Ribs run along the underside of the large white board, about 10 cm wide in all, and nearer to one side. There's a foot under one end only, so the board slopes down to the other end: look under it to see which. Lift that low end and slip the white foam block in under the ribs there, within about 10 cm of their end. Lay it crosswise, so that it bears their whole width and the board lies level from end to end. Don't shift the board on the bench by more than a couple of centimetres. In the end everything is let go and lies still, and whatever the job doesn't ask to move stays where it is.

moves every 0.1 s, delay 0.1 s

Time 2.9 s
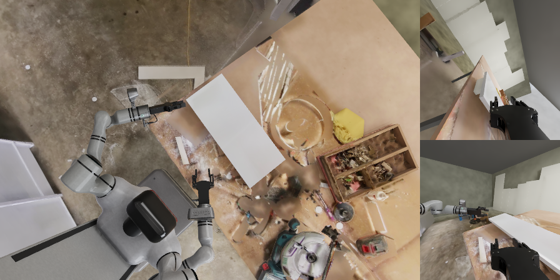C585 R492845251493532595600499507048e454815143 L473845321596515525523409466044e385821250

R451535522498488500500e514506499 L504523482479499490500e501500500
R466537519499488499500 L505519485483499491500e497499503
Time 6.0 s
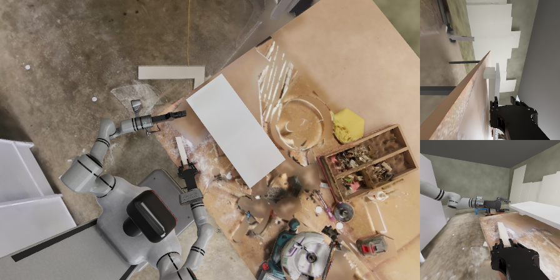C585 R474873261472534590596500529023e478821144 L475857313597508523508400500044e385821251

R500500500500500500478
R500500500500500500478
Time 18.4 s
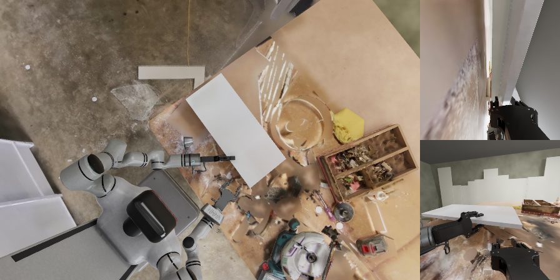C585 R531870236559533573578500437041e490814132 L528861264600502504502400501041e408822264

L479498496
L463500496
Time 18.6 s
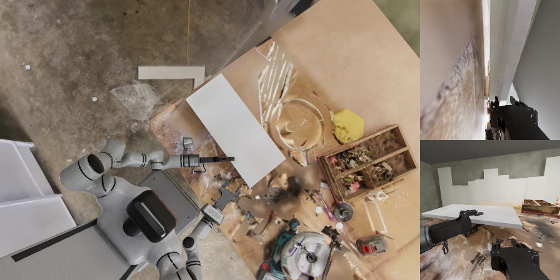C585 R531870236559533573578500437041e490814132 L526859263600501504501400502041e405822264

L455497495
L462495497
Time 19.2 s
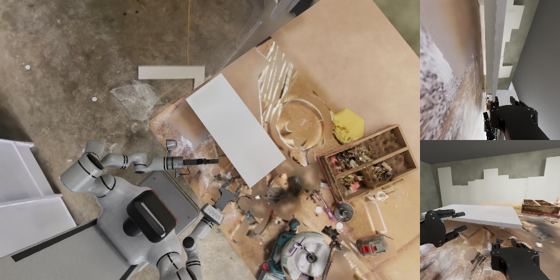C585 R531870236559533573578500437041e490814132 L510855261600501504501400502041e387820263

L499502500
L499502500
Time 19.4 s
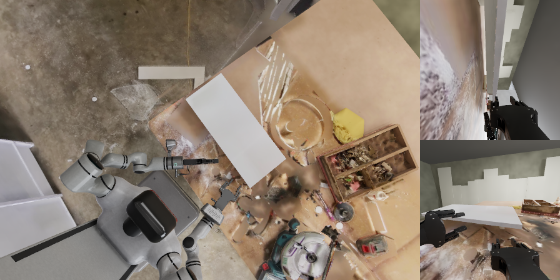C585 R531870236559533573578500437041e490814132 L510856261600502504502400502041e387820263

hold
hold
hold
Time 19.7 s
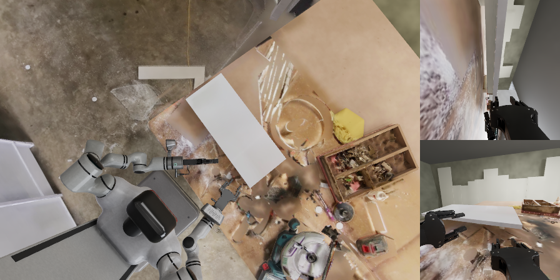C585 R531870236559533573578500437041e490814132 L510856261600502504502400502041e387820263

hold
hold
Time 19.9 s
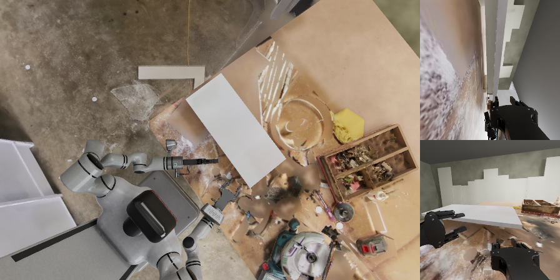C585 R531870236559533573578500437041e490814132 L510856261600502504502400502041e387820263

hold
hold
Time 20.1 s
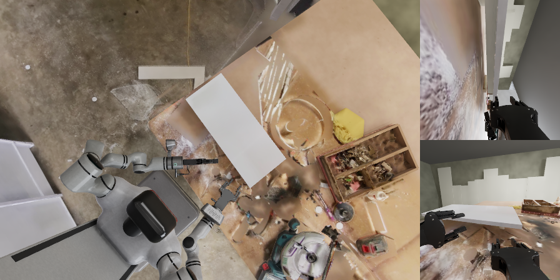C585 R531870236559533573578500437041e490814132 L510856261600502504502400501041e387820263

hold
hold
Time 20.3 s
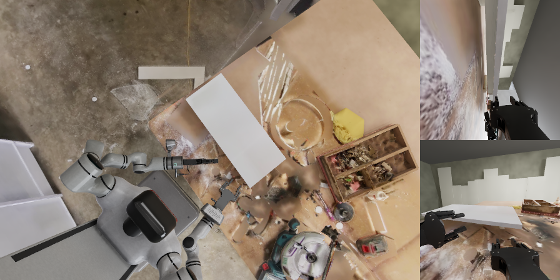C585 R531870236559533573578500437041e490814132 L510856261600502504502400502041e387820263

hold
hold
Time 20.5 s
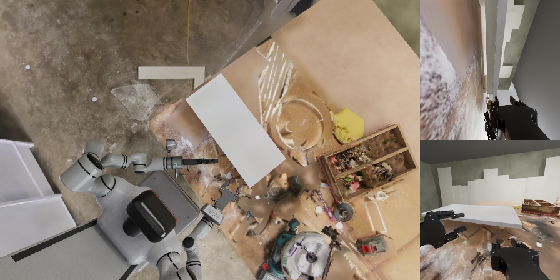C585 R531870236559533573578500437041e490814132 L510856261600502504502400502041e387820263

hold
hold
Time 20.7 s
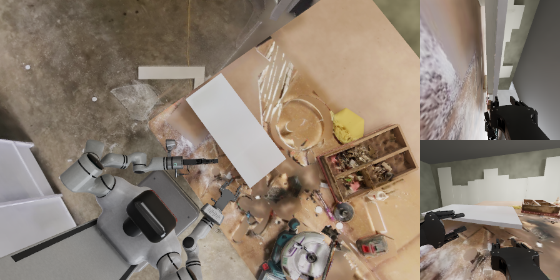C585 R531870236559533573578500437041e490814132 L510856261600502504502400502041e387820263

done
